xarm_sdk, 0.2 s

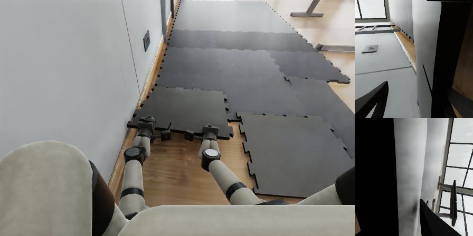R 617 -90 116, 93 -14 -34, 34 -5 94, 21. L 625 186 146, 96 -12 -27, -26 4 -96, 61. Base. Camera 64 60 750, 70 0 -71, 0 -100 0
right.set_servo_cartesian([617.0, -90.2, 115.6, 109.8, -0.1, 81.5])
right.set_gripper_position(200)
left.set_servo_cartesian([624.5, 185.7, 146.4, -105.4, 0.5, -97.4])
left.set_gripper_position(572)
base.move(0.0, 0.0, 0.0)

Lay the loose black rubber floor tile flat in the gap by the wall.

right.set_servo_cartesian([614.7, -89.5, 118.5, 109.0, -0.2, 81.6])
right.set_gripper_position(0)
left.set_servo_cartesian([623.5, 181.8, 138.2, -106.3, -0.1, -98.2])
left.set_gripper_position(563)
